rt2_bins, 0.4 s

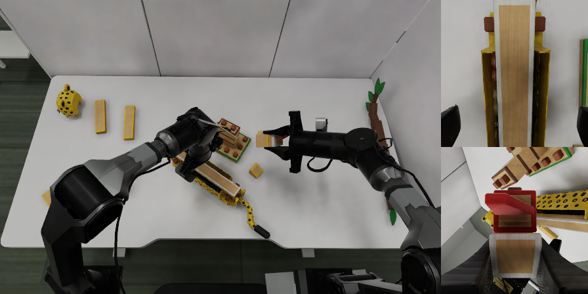R 333 -131 216, 38 72 -59, -79 -9 -61, 31. L 313 49 106, 4 4 -100, 82 -57 1, 98. Camera 4 -2 856, 43 -1 -90, 2 -100 2

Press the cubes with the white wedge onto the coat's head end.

0 128 128 128 128 128 128 255 128 128 121 130 126 127 0
